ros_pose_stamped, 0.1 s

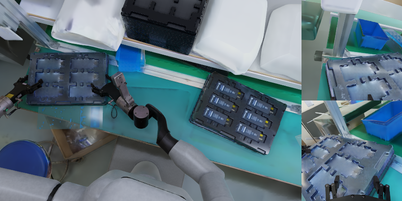R 378 299 51, 44 85 -30, 78 -52 -34, 71. L 307 582 54, 84 -17 -51, -4 -97 25, 71. Camera 184 22 998, 18 5 -98, 27 -96 0
right_pose: {position: {x: 0.3780, y: 0.2987, z: 0.0511}, orientation: {x: -0.752, y: -0.289, z: -0.442, w: 0.395}}
right_gripper: {position: 0.0706}
left_pose: {position: {x: 0.3069, y: 0.5817, z: 0.0536}, orientation: {x: 0.868, y: 0.042, z: 0.479, w: 0.122}}
left_gripper: {position: 0.0706}

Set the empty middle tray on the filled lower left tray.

right_pose: {position: {x: 0.3776, y: 0.2950, z: 0.0534}, orientation: {x: -0.750, y: -0.291, z: -0.441, w: 0.397}}
left_pose: {position: {x: 0.3062, y: 0.5849, z: 0.0534}, orientation: {x: 0.868, y: 0.041, z: 0.478, w: 0.128}}
left_gripper: {position: 0.0698}
